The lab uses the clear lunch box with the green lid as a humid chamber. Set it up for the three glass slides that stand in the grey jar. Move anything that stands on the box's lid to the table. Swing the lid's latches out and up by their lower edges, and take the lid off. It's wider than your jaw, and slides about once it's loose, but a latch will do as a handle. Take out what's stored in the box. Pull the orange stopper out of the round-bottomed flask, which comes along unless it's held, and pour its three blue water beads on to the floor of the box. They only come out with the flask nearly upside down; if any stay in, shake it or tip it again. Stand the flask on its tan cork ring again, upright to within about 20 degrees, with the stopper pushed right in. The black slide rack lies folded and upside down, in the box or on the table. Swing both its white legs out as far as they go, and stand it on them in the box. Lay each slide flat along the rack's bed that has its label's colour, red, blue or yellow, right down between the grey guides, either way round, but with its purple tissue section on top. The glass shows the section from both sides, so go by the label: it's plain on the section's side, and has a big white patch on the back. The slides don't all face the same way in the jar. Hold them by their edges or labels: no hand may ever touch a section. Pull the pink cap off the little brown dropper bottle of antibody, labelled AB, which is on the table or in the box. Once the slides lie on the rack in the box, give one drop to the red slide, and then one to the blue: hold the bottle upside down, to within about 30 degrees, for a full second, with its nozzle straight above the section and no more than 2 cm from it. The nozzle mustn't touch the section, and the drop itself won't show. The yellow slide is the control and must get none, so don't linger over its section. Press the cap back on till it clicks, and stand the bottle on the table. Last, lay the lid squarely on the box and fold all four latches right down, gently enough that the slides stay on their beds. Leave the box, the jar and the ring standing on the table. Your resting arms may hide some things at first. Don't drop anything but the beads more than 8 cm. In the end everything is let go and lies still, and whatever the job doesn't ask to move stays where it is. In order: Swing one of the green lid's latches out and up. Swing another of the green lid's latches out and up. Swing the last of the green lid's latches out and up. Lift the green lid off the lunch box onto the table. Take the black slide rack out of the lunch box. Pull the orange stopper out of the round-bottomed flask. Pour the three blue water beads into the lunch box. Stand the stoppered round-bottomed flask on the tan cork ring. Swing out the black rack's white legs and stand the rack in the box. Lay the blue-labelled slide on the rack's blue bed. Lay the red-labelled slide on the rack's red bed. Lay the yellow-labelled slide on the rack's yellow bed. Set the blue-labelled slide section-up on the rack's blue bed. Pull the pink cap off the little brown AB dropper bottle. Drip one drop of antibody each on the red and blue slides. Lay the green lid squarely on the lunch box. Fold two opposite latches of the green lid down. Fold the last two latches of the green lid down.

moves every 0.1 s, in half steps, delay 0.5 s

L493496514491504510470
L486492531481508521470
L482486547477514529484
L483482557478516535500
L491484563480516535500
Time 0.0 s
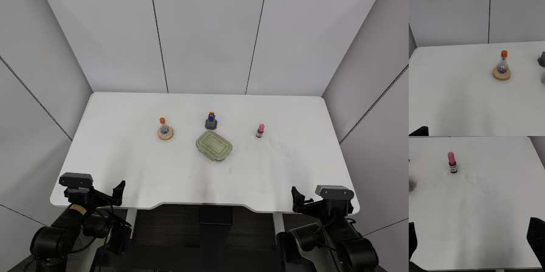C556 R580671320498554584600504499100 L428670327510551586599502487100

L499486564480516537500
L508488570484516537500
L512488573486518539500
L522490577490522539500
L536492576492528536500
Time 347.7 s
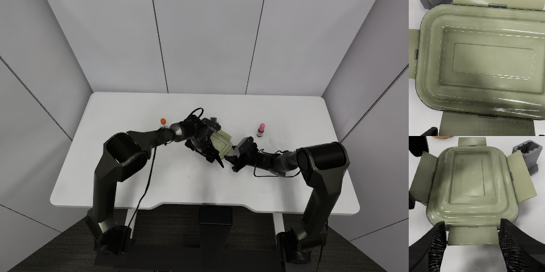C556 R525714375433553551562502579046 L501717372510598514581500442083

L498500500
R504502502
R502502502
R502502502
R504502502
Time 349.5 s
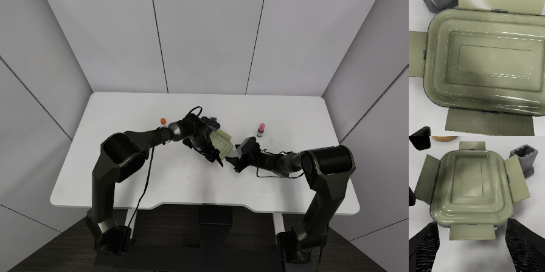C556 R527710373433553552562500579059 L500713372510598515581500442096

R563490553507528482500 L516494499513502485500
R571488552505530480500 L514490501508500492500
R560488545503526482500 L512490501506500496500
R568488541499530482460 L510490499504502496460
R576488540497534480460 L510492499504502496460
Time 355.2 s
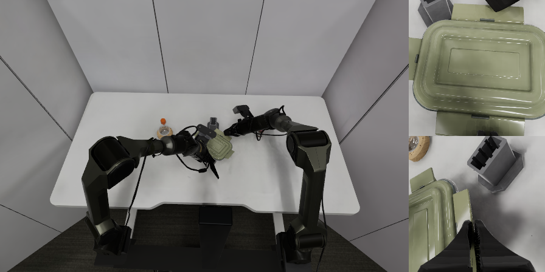C556 R522715400427566518562554557000 L502717371525591533580500440000

R493502482 L509506512
R497500488 L504506508
R497498488 L504504506
R497498488 L502504506
R497498488 L504504506
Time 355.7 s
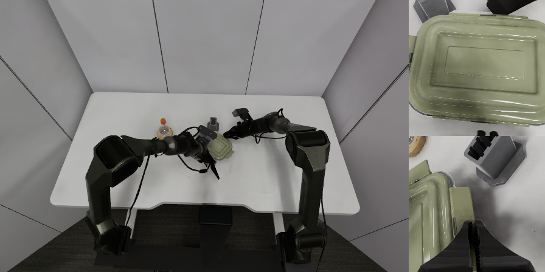C556 R521718398427566517562554556000 L503720372524591533580501439000

R497498488 L504504506
R495498488 L504504504
R495498488 L504500504
R495500490 L504498504
R496500492 L504498502
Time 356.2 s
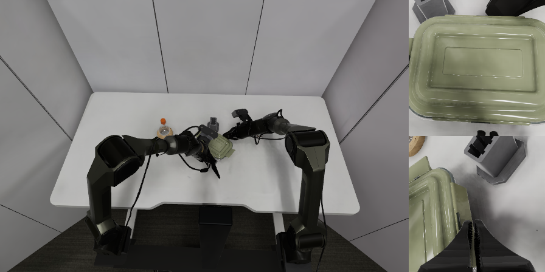C556 R521718398427566518563554556000 L503720373524591533579501439000

R496500492 L504498502
R496500492 L504498502
R496500492 L504498502
R496500492 L504498502
R496500494 L504498502
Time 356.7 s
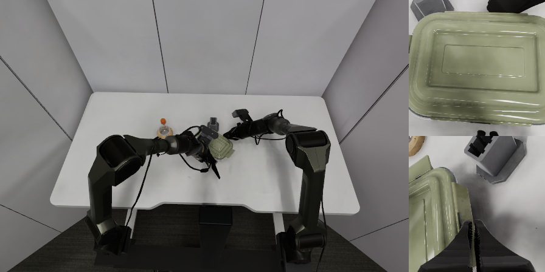C556 R521718397428567519564553556000 L503721373523592532579502439000

R496500494 L502498502
R496500494 L502498502
R496500494 L502498502
R496500496 L504498502
R509490512 L491490486
R521482527 L478480471
R525458527498502500500 L473456479504502498500
R533442528498510498500 L470436496508502500500
R545450518490522499500 L467450526516508503500
R550458507484532499500 L464472548524512507500
R546476508486530499500 L466490546522512509500
R546488496482532499500 L471490554526516509500
R547492488478534499500 L471492560528520509500
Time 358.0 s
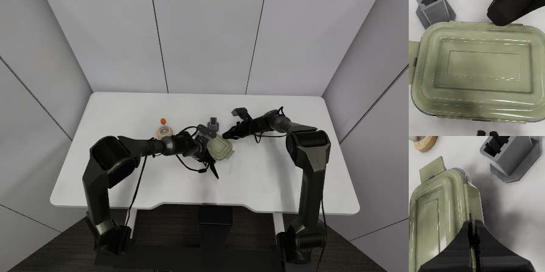C556 R520714395425565511558558557000 L503716372527590535579500439000

R544494498484530497500 L476500543522518509500
R544494494482532499500 L474502545525520511500
R545494486478534499500 L473502551527524513500
R547494476472538499500 L475500553531530512500
R545494472470540500500 L475498553533532512500
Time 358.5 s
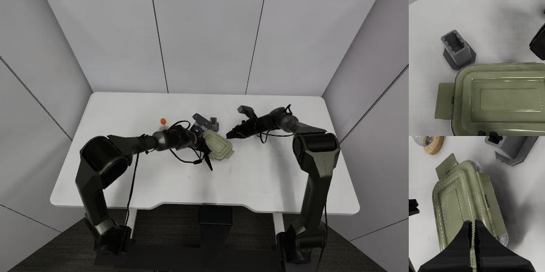C556 R524707389424565509562567540000 L500708384533581548575509434000

R537500472470542500500 L476498543533534510500
R531506470470542500500 L478502535531536512500
R510522493480534499500 L479508523527538513500
R493536516492528496500 L481512515525540513500
R498530534502522494500 L480516503521540511500
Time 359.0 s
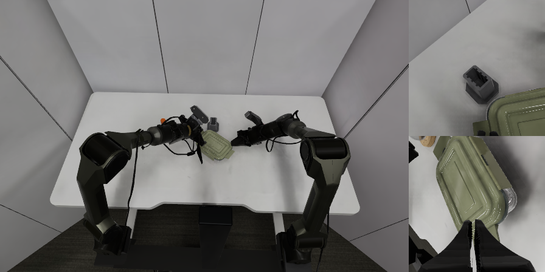C556 R528706379424565507565575515000 L498704398541569560563525427000

R508524536506516492500 L480518495519540511500
R518516535506514492500 L477524485517544511500
R522514535508514492500 L477528477517544513500
R522514535508514492500 L474534465513546511500
R524514535508512492500 L472536457511546511500
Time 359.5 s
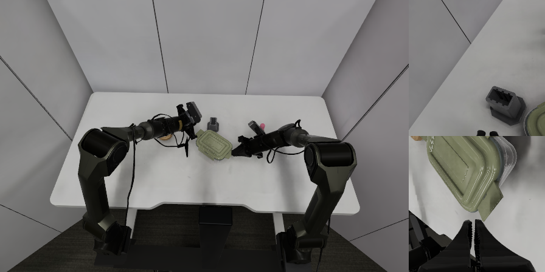C556 R527707370423564505563577490000 L496701407556555562542546421000

R520512529506510492500 L473542449507546510500
R515506523504508494500 L477544449505542510500
R509500518504504498500 L482540455500532508500
R505498510 L493536472498518508500
R502498504 L503532486498508508500
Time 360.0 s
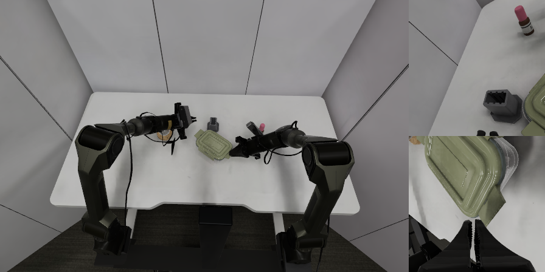C556 R526709371424564507563577489000 L493702406573548549516558420000

L508530496498504506500
L512528497500502506500
L512526497498502506500
L514524497498500506500
L512522499
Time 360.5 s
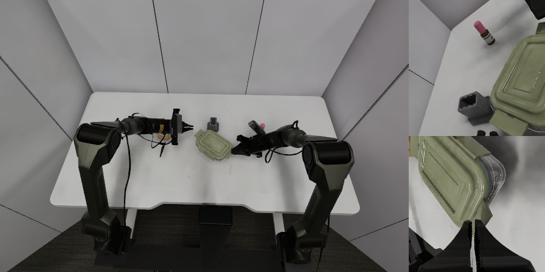C556 R528710374426566511565575488000 L490706399582547532496561421000

L506520500
L500518500498498506500
L498516502498496506500
L496514500498496506500
L496514498498496506500
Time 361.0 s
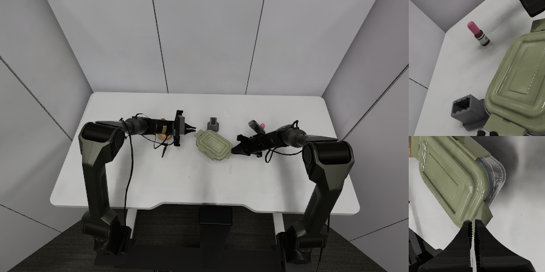C556 R528710374426566511565575488000 L493709399583547529493561421000

L496514498498496506500
L496514498498496506500
L496512498
L496508498
hold
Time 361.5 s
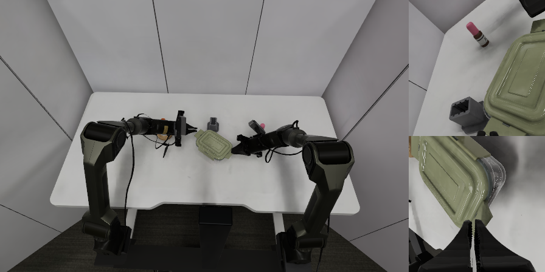C556 R528710374426566511565575488000 L494709399584547528492561421000

hold
hold
hold
hold
R500516500 L500514498
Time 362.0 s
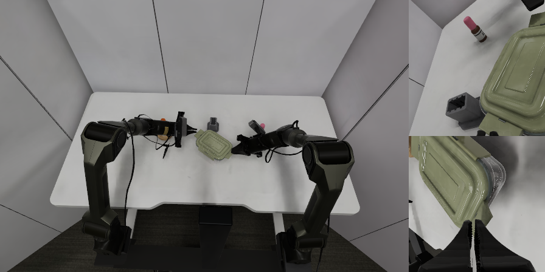C556 R528710374426566511565575488000 L493711399582549529492560421000

R500532500 L500528498
R502540500 L498540498
R504544500498500498500 L500544496
R504534498 L500530496
R502528498 L502522496
R500524502 L506518494
R496520504 L510516491
R492516506 L513512487
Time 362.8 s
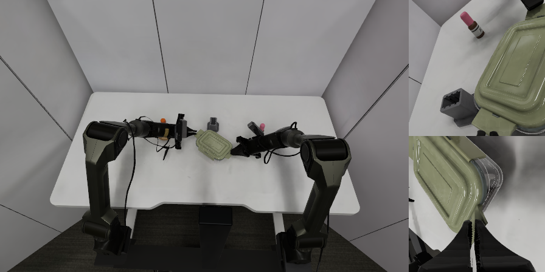C556 R527714374425565511564576489000 L493715399581550530492561421000

R488510509 L515508487
R487506511 L517506485
R485504513 L517504485
R485502513 L519504483
R486500509 L519502481500506498500
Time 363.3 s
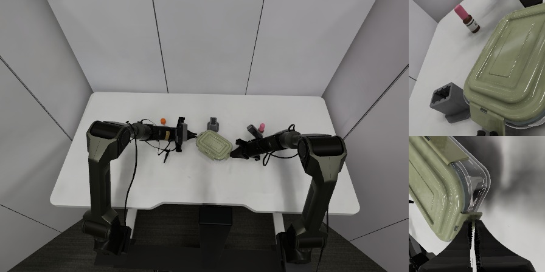C556 R528718374425565510564576488000 L493719398581550530492561421000

R488500507 L521500479500508496500
R488500505 L521498479500510496500
R488498503 L521498479498510496500
R490498503 L523498477498510496500
R488498503 L523498477498508496500
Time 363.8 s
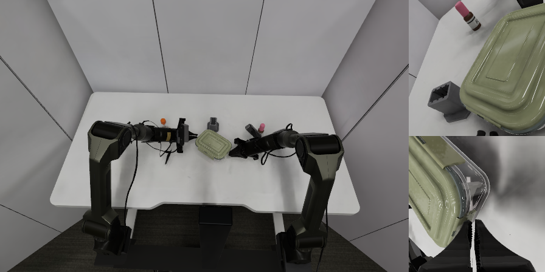C556 R526720376425566510564575487000 L494720398580550533494561421000

R490498503 L521498479498508496500
R490498503 L519498479498508496500
R506494492 L506494492498508496500
R519492479 L490492503498508496500
R519492479 L490492505498508496500
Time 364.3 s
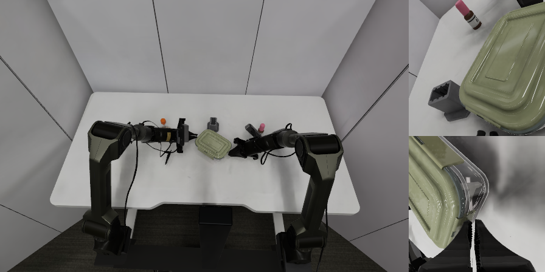C556 R526720376426566510565575487000 L494721398580550533494561421000

R521478479 L485476513
R523464479 L473462523
R523454477 L471450527
R519452477 L471440527
R513468479 L475454525504494500500
